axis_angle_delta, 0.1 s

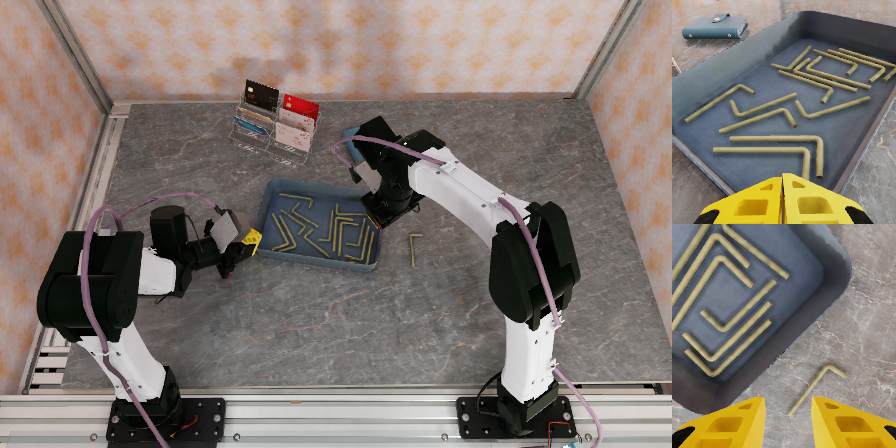R 357 -93 112, 19 2 -98, 58 -81 9, 24. L 336 169 55, 48 -80 -36, -87 -49 -6, 0. Camera -149 9 952, 50 0 -87, -1 -100 0

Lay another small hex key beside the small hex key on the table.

right position: -1.4 4.7 -2.6; rotation: -0.14 0.24 0.96 31.5; gripper: 2.5
left position: -0.9 0.4 -1.8; rotation: 0.20 0.94 0.29 5.2
